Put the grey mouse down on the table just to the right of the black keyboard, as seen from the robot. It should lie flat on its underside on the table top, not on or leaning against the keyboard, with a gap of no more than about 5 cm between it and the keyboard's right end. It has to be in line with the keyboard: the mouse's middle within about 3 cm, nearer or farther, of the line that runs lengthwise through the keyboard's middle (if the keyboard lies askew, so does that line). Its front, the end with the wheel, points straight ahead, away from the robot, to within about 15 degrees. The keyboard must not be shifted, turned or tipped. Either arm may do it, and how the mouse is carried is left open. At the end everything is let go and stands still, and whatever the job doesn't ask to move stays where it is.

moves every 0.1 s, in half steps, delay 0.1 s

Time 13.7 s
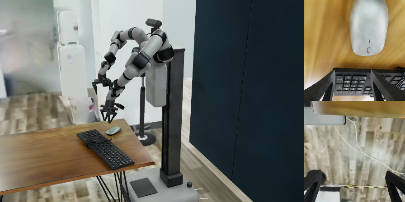C520 R419659730501600500408500462089e445572801 L432685669483597481570498428049e488578628

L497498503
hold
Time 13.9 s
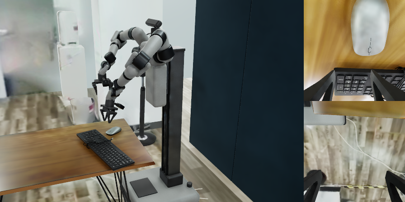C520 R419659730501600500408500462089e445572801 L432685669483597481570498428049e488578628

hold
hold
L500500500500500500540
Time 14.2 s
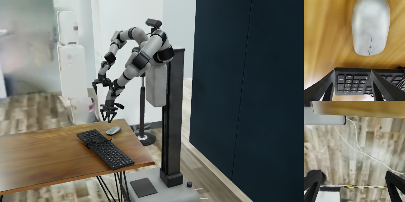C520 R419659730501600500408500462089e445572801 L432685669483597481570498428049e488578628

L500500500500500500540
L500500500500500500527
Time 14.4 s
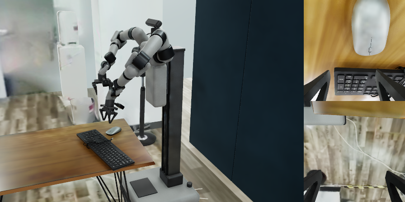C520 R419659730501600500408500462089e445572801 L432685669483597481570498428072e488578628

L500500500500500500507
hold
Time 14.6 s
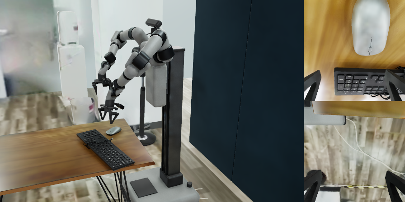C520 R419659730501600500408500462089e445572801 L432685669483597481570498428088e488578628

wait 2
L521502502500496500500
L542502504501490503500
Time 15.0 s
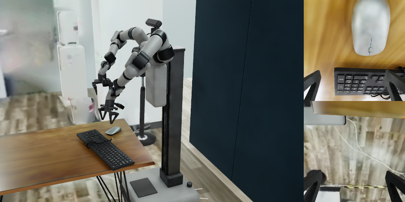C520 R419659730501600500408500462089e445572801 L432684670482597481570499429089e488578628

L552512504501490503500
L554526494498490499500
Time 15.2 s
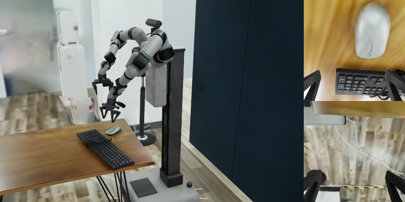C520 R419659730501600500408500462089e445572801 L436684672482597482573501431089e489578628

L531538498499492502500
L520550500
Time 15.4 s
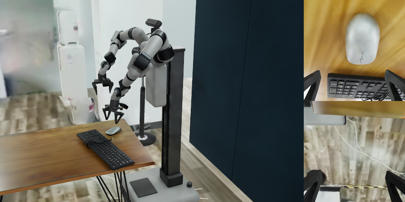C520 R419659730501600500408500462089e445572801 L440686671482596481575501434089e490580627

L513556501
L508558501
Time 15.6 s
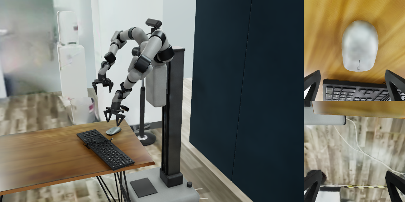C520 R419659730501600500408500462089e445572801 L441691671482596480576501435089e490583627

L506544502
L506532500
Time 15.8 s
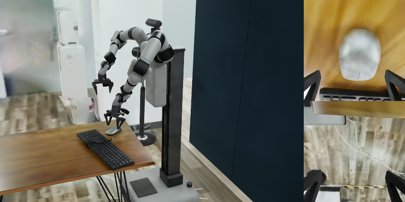C520 R419659730501600500408500462089e445572801 L441696671482596480576501435089e489587628

L504520500500500500486
L503516497500500500486
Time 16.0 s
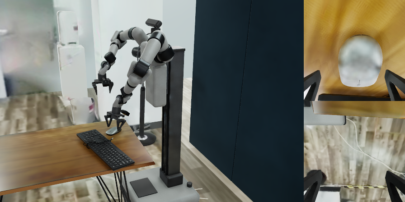C520 R419659730501600500408500462089e445572801 L441698671483597481576501436086e488589628

L503510499500500500467
L503506499500502500476
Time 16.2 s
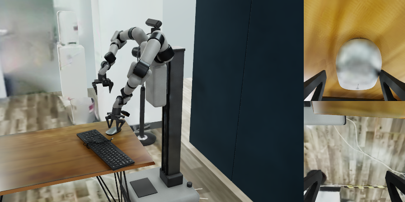C520 R419659730501600500408500462089e445572801 L442699671483597481577501436068e488589628

L502504501500502500487
L501504498500502500492
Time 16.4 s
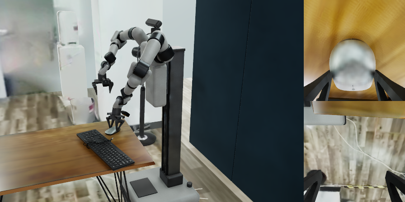C520 R419659730501600500408500462089e445572801 L442699671483597481577501436058e488590628

L501504498498502499492
L503504499498500499492
L501488498
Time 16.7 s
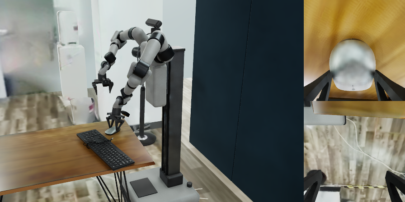C520 R419659730501600500408500462089e445572801 L442699671483597481577501436058e488590628

L503474499
L494442498
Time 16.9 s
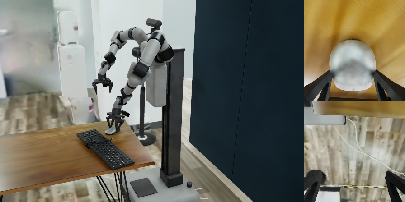C520 R419659730501600500408500462089e445572801 L441697673482597482576502435058e488588628

L484420491
L488444488
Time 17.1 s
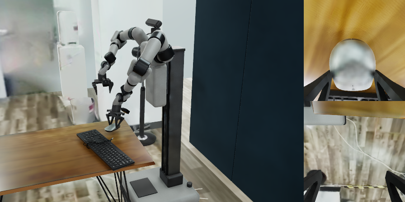C520 R419659730501600500408500462089e445572801 L441693672483597481576501435058e489585628

L490478492
L503500497
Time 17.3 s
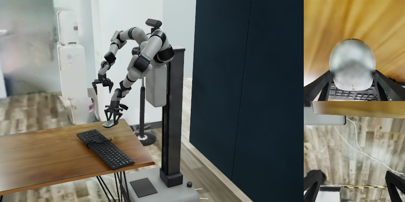C520 R419659730501600500408500462089e445572801 L439687672481596481576502435058e490581627

L506502496
L507502499
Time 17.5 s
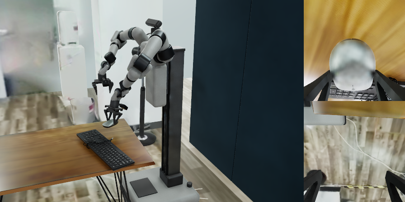C520 R419659730501600500408500462089e445572801 L439687672481596481576502435058e490581627

L507502499
L503502497
hold
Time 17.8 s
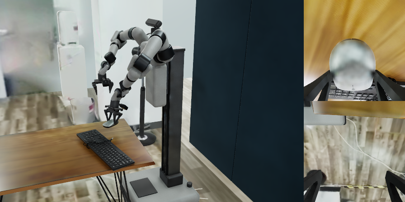C520 R419659730501600500408500462089e445572801 L439687671481596480576502435058e490581627

hold
hold
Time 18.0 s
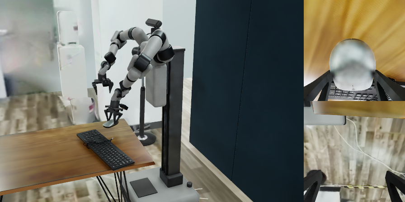C520 R419659730501600500408500462089e445572801 L439687671482596480576501435058e490581627

hold
L472494499500510500490
L442486499500518500490
L417478496500518504490
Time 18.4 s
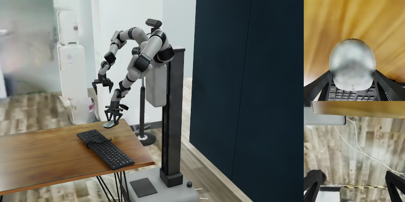C520 R419659730501600500408500462089e445572801 L438688671483597481574499432058e489581627

L436478502500512504490
L447488502499514502490
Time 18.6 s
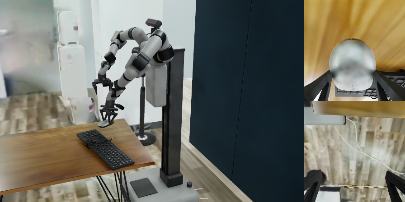C520 R419659730501600500408500462089e445572801 L431685670481597482570500429058e488580628

L435490501500518500490
L413484501500520504490
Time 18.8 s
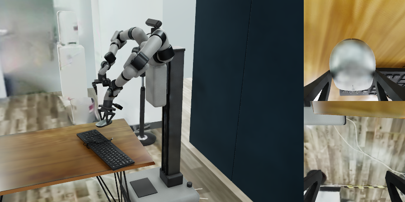C520 R419659730501600500408500462089e445572801 L427686670482597482566498425058e486579629

L439484505502514505490
L445494507501514503490
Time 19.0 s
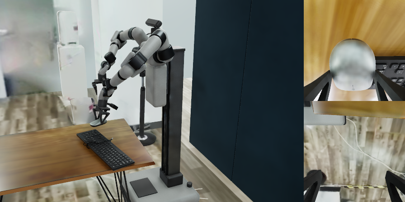C520 R419659730501600500408500462089e445572801 L418684669480597483561499421058e483579631

L433498505502518501490
L410494502500520504490
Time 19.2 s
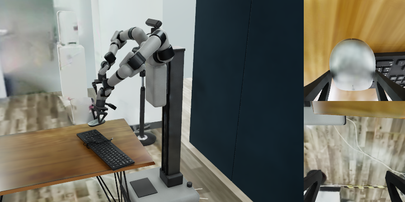C520 R419659730501600500408500462089e445572801 L415684669481597485558499418058e481580633

L442494508500514504490
L448508511501514503490
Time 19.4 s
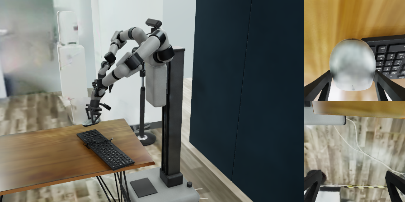C520 R419659730501600500408500462089e445572801 L406683667478596485553499415058e477581636

L440522509502520501490
L424524505501520503490
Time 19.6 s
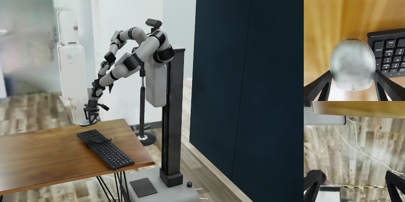C520 R419659730501600500408500462089e445572801 L403685668478597486549498413058e475583638

L451514514504514502490
L473526519504508502490
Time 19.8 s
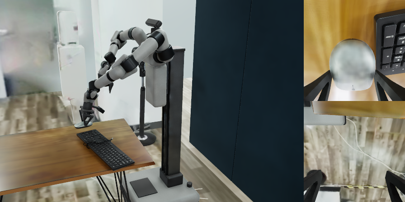C520 R419659730501600500408500462089e445572801 L396687667477596487544498410058e472586641

L486538514502506501490
L486540507
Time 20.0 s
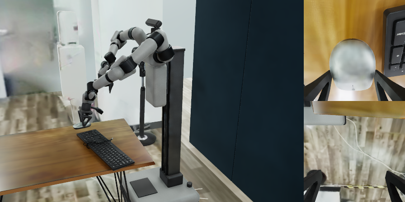C520 R419659730501600500408500462089e445572801 L394690668477597488542499409058e470588644

L487530510504504502490
L486520512503504503490
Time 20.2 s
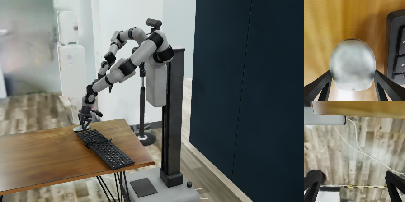C520 R419659730501600500408500462089e445572801 L394694667477597488541498409058e469591646

L490516509
L488512508
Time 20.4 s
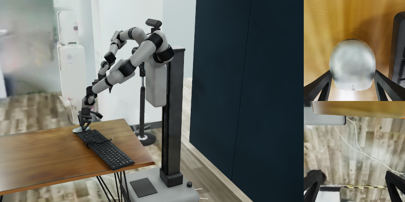C520 R419659730501600500408500462089e445572801 L393696668477597489540499408058e468593647

L488512508
L491506507
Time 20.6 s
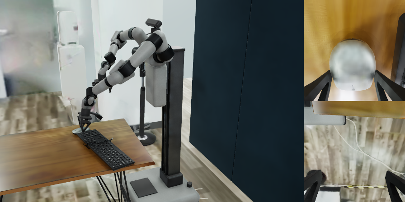C520 R419659730501600500408500462089e445572801 L393698668477597488540499408058e468594648

L492506508
L492506508
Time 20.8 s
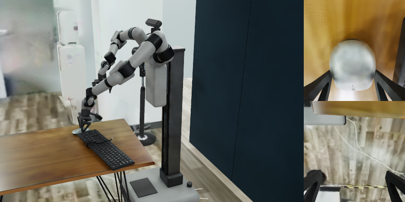C520 R419659730501600500408500462089e445572801 L393699668477597489540499408058e467595649

L495508507
L497510507
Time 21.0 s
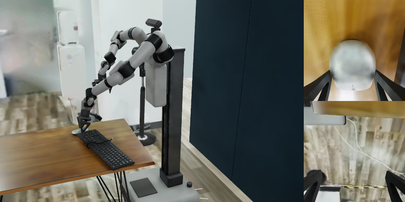C520 R419659730501600500408500462089e445572801 L392699668476596489540499408058e467595649

L500510506
L502510505
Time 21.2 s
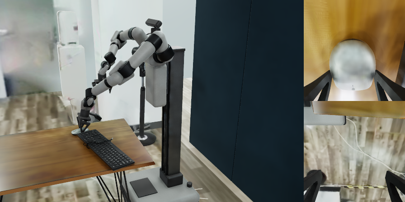C520 R419659730501600500408500462089e445572801 L391699668476596489540499408058e467595649

L504508506
L504508506
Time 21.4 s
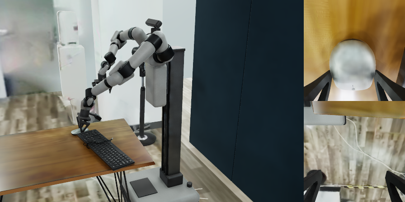C520 R419659730501600500408500462089e445572801 L391699668475596489540500408058e467595649

L504506506
L502506505
L502506505
L502506505
L503506503
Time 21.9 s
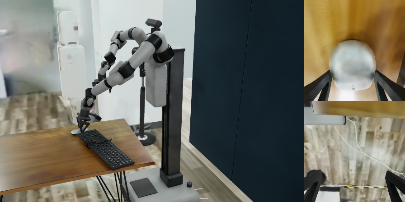C520 R419659730501600500408500462089e445572801 L391699668475596489540500408058e467595649

L503506503
L503506503
L505506504
L506506502
L504506502
L506506502501502498517
L505506504501502498517
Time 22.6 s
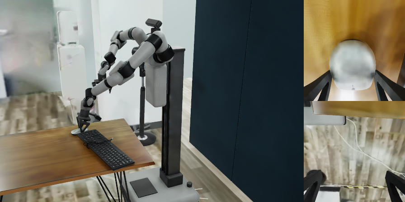C520 R419659730501600500408500462089e445572801 L391699668475596489540500408059e467596649

L504504502501502498513
L494494500
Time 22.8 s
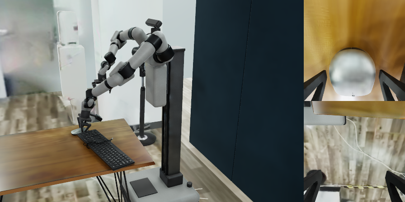C520 R419659730501600500408500462089e445572801 L392701669477597490540501408073e467597650

L493492497
L494494498
